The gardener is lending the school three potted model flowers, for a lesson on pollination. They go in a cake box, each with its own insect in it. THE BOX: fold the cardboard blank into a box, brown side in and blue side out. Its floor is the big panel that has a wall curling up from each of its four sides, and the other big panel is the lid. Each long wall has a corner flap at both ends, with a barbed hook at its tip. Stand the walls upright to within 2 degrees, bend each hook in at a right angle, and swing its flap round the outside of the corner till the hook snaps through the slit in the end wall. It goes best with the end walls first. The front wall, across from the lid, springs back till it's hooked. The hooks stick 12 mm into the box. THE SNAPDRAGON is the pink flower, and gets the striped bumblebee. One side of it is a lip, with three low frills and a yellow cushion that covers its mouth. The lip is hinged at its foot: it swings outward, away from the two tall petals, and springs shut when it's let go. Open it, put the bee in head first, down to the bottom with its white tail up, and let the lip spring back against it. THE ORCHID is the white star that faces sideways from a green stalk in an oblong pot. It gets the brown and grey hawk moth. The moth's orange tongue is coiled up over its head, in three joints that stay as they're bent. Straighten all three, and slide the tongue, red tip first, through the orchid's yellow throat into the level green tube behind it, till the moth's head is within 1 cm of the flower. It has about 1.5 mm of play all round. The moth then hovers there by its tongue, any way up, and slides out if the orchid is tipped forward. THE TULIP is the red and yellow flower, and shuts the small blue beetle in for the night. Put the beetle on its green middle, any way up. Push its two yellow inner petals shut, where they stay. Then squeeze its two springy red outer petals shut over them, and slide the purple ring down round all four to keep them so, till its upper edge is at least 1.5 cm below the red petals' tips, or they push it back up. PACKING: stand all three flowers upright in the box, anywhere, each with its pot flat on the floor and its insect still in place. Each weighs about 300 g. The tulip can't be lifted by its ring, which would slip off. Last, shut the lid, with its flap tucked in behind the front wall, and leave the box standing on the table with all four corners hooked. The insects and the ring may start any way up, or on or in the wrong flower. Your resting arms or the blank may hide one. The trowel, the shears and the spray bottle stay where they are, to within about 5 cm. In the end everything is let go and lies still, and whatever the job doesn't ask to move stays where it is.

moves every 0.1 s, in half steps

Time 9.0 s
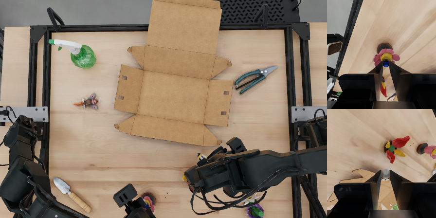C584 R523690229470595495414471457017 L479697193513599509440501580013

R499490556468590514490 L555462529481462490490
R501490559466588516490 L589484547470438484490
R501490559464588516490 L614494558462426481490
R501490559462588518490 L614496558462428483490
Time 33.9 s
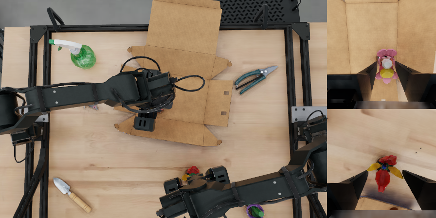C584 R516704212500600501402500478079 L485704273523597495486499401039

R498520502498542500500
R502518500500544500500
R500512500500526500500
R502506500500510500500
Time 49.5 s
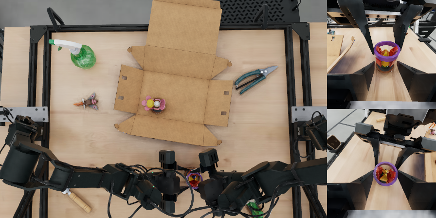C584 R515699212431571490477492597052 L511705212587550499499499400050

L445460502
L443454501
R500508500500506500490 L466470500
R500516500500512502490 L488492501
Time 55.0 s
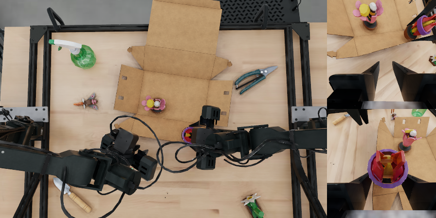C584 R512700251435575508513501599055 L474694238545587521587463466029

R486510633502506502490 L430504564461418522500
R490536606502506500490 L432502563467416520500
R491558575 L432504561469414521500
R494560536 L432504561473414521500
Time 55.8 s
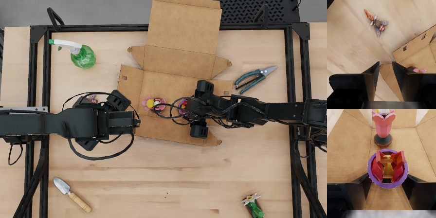C584 R510714271435575510515501599055 L447694262493599513560493580029

L433502557489412523500
L435512553493410525500
L437522553495410528500
L449532542497422526500
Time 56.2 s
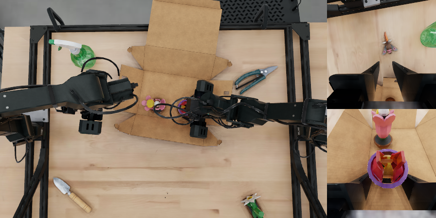C584 R510714271434575510515501599055 L435696273472596499502501600029

L460538534499432522500
L480524516501462512500
L493508505500488504500
hold
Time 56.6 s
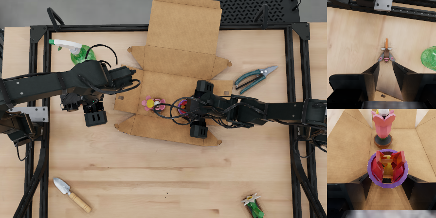C584 R510714271434575510515501599055 L431700276465593492480500598029

hold
hold
hold
R500500502500502500514
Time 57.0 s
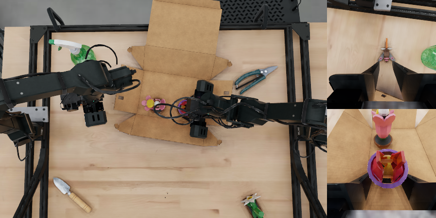C584 R510714271434575510516501599055 L431700276465593492480501598029

R500502500500502500513
R500500500500500500511
hold
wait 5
R512460497
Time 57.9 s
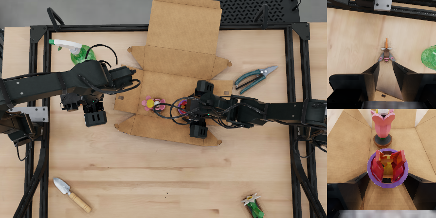C584 R510713271434575510516501599066 L431700276465593492480501598029

R523422497
R543402477503488494500
R559402461504474486500
R568438419507454477500
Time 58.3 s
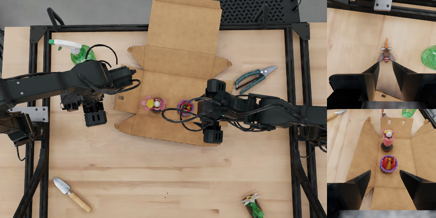C584 R519695265438579504504498600066 L431700276465593492480501598029

R574474388509444471500
R577494372512438469500 L488508501511504495500
R577492376514438469500 L476516501521506488500
R575492378515436472500 L478532501514504502500
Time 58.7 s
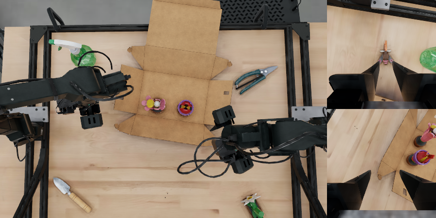C584 R534692240458590488461494592066 L428703276468595500483494598029

R575490376517436474500 L484546502502500518500
R577490378519436476500 L486544502495498524500
R577488378521436476500 L486538502496498520500
R579492378521436476500 L488528501498498516500
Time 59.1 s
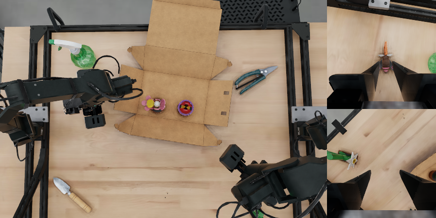C584 R549690215481597486424494564066 L425711276456590498483494598029

R576490380523434478500 L490522501499498512500
R572490386522436480500 L496510502
R567490391522440484500
R554492416518454488500
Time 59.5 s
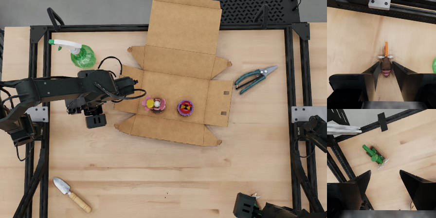C584 R563688193497600496403498526066 L424713276452588497482493598029

R542494436513464491500
R520498470509482495500
R507500491504494498500
hold
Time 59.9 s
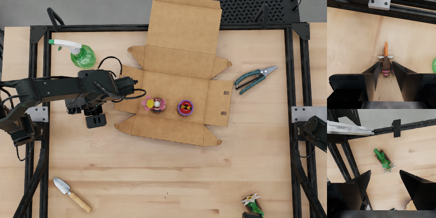C584 R566687187501600501401500514066 L424713276452588497482493598029

hold
hold
hold
R500528500500500500476
R502554498500502500476
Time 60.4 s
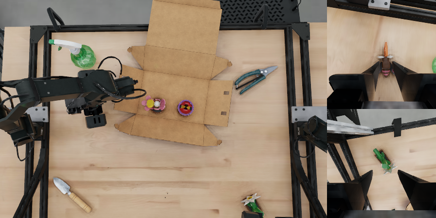C584 R567691187500600501401500514051 L424713276452588497482493598029

R500560498500502500485
R500552498
R500540500
R500530500
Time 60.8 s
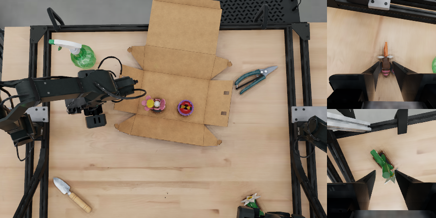C584 R567700187500600501401500515043 L424713276452588497482493598029

R500514500
R500504502
R500500500
hold
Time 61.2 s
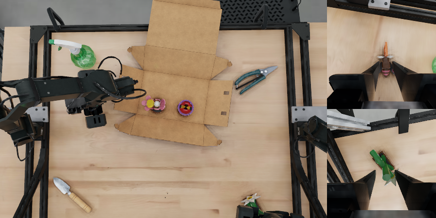C584 R567702187500600501401500515043 L424713276452588497482493598029

R500500500500500500460 L500500498500500500471
R498500500500500500460 L500502500502500500471
R498500500500500500470 L498500500500500500483
R500500500500500500484 L498500500500500500483
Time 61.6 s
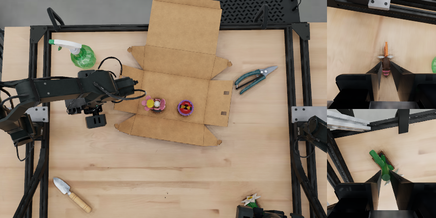C584 R567702187500600501401500515017 L424713276452588498482493598018

R500500500500500500484 L500502500500500500483
R500498500500500500484
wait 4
R498468502500498500490 L504474500495506495490
R497436506500496500490 L508448501487512490490
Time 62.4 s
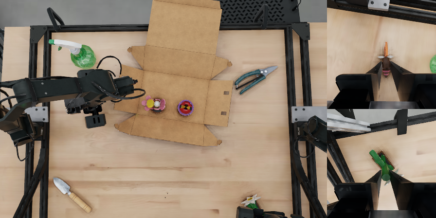C584 R566698187500600501401500514017 L425710276454589497484495599018

R489398525500486500490 L530444505469534474490
R479378538500478500490 L545456507454554460490
R461398572500474500490 L555462509456566448490
R448426597502474500490 L557464511462568443490
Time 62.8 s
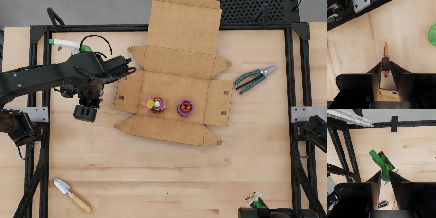C584 R561678197501600501400501500017 L434701278477596483523523595018

R438466616502472500490 L555464509471570442490
R436488619500472502490 L555462509477570441490
R435500625502474500490 L553464510485570438490
R435500625502474500490 L553464510491570437490
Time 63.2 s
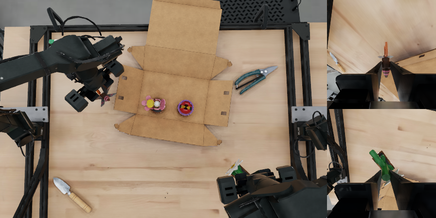C584 R547675221501600501402501481017 L444695280507595470572516568018

R435498625502474500490 L551464508500570436490
R433498623500472500490 L551464510506568432490
R433498623500472500490 L549464508514566433490
R435498623502474500490 L549466510518564432490
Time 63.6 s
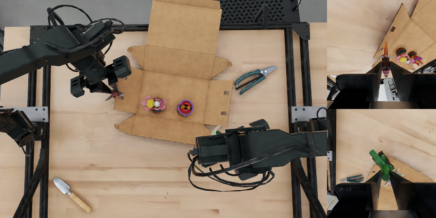C584 R534675246501600501407501463017 L455689282536586464592473528018

R435498623502474500490 L549466508526562433490
R435498623502474500490 L547464510530560431490
R435498623500474500490 L545466507536558432490
R433500623502474502490 L543466507538556434490
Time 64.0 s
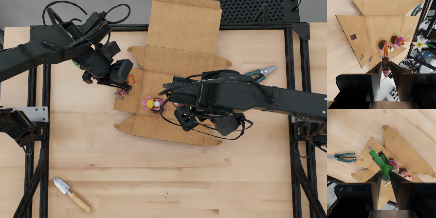C584 R521675271500600501415501447017 L465682284559571460570431482018

R441534608502474500490 L545466507544552435490
R449570595500474500490 L545466507546548433490
R464592564500476500490 L526482503529528459490
R475596541500480500490 L508494503510508487490
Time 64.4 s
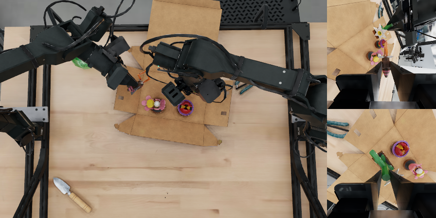C584 R512689288500600500425501434017 L472677285571556458533420450018

R488578517502488500490
R495560507
R498538502
R500526500
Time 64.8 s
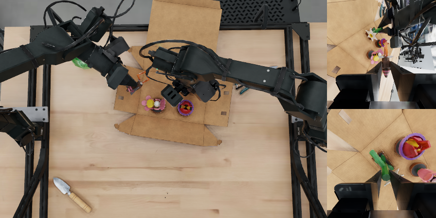C584 R511701289500600500428500431017 L472677285571557458535420451018

R500512500
hold
hold
hold
R500500500498500500518
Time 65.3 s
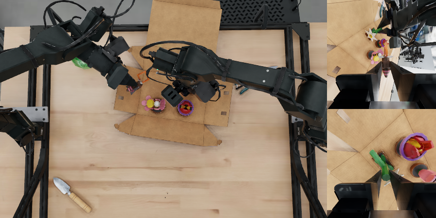C584 R511701289500600500427500431017 L472677285571557458535420451018

R500500500498498500518
R498500500500498500516
hold
hold
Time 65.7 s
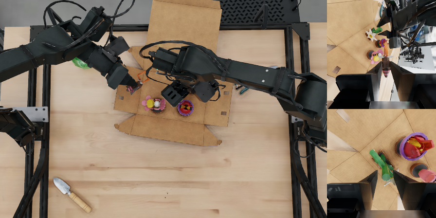C584 R511701289500600500428500431034 L472677285571557458535420451018

hold
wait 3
R500466500504502500500
R498430500506502503500
R473402489530512522500
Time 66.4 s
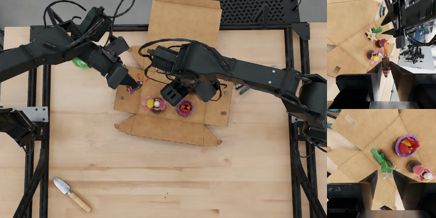C584 R510693289498600505427501432034 L472677285571557458535420451018

R450390480556524539500
R439394475558530551500
R444404477550530554500
R458426483535524546500 L537498494
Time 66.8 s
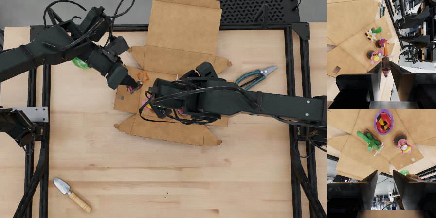C584 R499673284471586543415498447034 L473677285571557458535420451018

R467442486524520539500 L572498488
R485470492510510519500 L576496485
R496490498503504506500 L564496489
R500498502 L535500496
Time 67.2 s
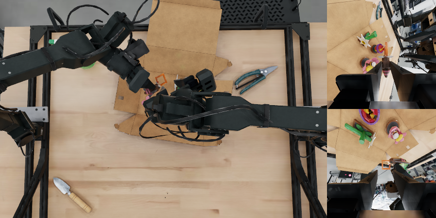C584 R496668283464578551413491452034 L486677283571557458535421450018

L512500499
hold
hold
hold
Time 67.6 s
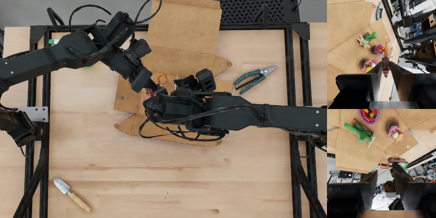C584 R496668283464578551413490452034 L487677283571557459535421451018

hold
R502500500500500498466
R500502500500500498466
R498500500500500500478
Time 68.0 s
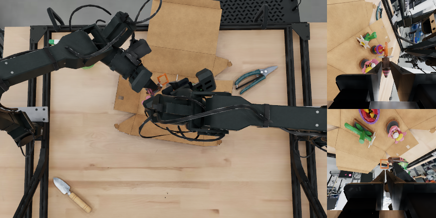C584 R496668283464578551413491452001 L487677283571557458535421451018

hold
hold
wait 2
R493516511
R485532522
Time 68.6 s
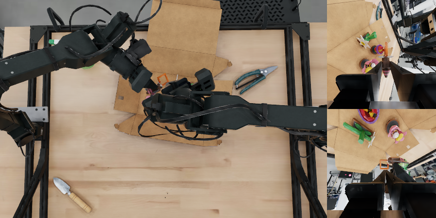C584 R495670284464578551413491452000 L487677283571557458535421451018

R485540528
R485536522500500500500
R486528518
R488526519
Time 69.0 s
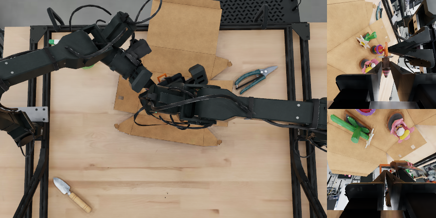C584 R492677289464578551413491452000 L487677283571557458535421451018

R493516511
R498506504
R509502505
R519502512
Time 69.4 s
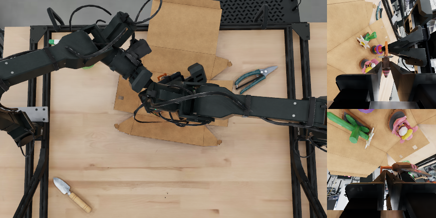C584 R492678290464578551413490452000 L487677283571557459535421451018

R525504513
R527506513
R527504513
R523504509
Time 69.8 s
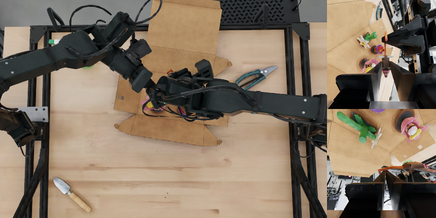C584 R497679293464578551413491452000 L487677283571557459536421451018

R525506509
R525506511
R525504513
R528506515 L498504496
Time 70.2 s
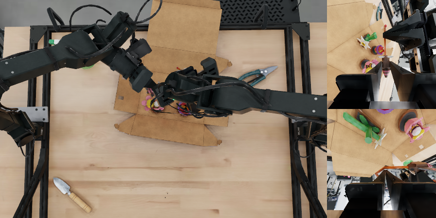C584 R501679294463578550413489452000 L487678283571557459536421451018

R531510514
R525506511
R525506509
R529508511
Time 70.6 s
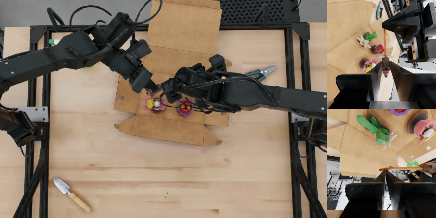C584 R507681297464578551413490453000 L487678283571557458536421451018

R517506506
R504500502
R507482491
R516466484
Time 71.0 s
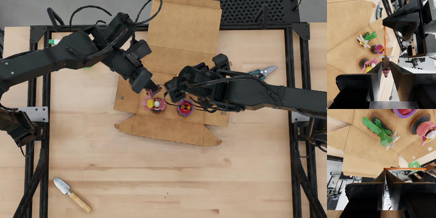C584 R509679296464578551413491452000 L487678282571557458535421451018

R520456480
R520456482
R511474489
R502492498
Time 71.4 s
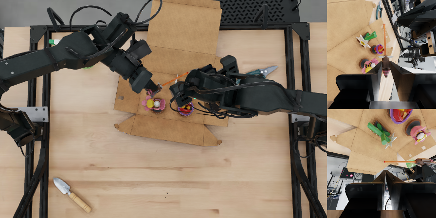C584 R512673293464578551413490452000 L487678282571557458535421451018

R500500500
hold
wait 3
L484524516530514500490
L468550531563526499490
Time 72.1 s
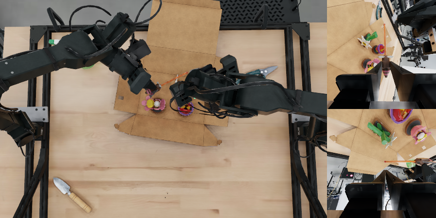C584 R512673293464578551413490452000 L485680284569562461531427439018

R499522506463512504500 L457562537576536501490
R498544514426524509500 L458564535574538505490
R498552514406534513500 L460560536569544510490
R499550512406536511500 L457560537569546514490
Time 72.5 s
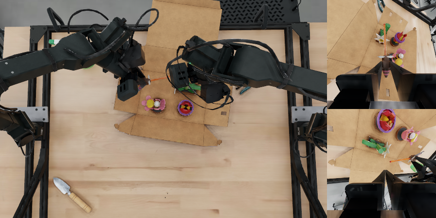C584 R512680296465592516407468480000 L476692291557579478509468406018

R495544511410538512500 L462560534563550515490
R497544510410540510500 L468564531558550519490
R497542512412542510500 L486554518533530512490
R497540512410542510500 L500546504512510503490
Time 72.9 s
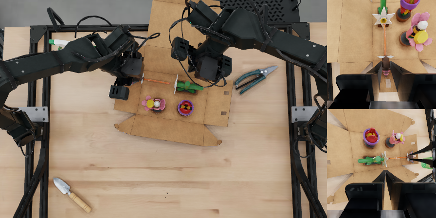C584 R511689298457585470411465530000 L471704296545589490482498402018

R496540514410542510500 L504524498
R496538514412544510500 L502508500
R496538514412542512500
R496538514412542514500
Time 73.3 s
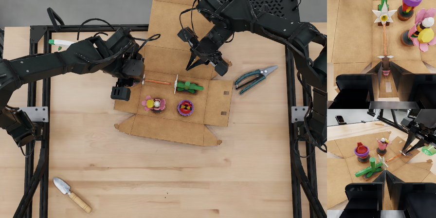C584 R511697302437553443429491570000 L471706296545589490483497401018

R497522510447526508500
R500508504482508502500
hold
hold
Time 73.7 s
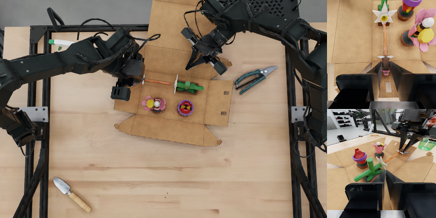C584 R511699302432543440435501576000 L471706296545589490483497401018

hold
hold
hold
L508498501
L514496500
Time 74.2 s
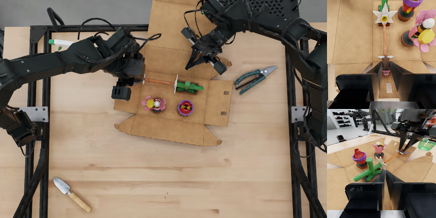C584 R511699302432543441435501576000 L472705296545589490483498401018

L516498500
L517500496
L517500496
L519498496
